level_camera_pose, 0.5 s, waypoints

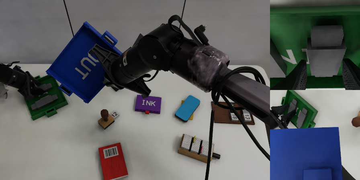R -65 425 344, -50 81 32, 74 59 -34, 3. L -368 665 499, 43 86 27, -54 1 84, 37. Camera 688, 0 80 59, 100 0 0
R484606336450581532574559466003 L408666375543586527446501584037

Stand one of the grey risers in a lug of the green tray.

R484606336450581532574559466000 L409667375543587526446501584000
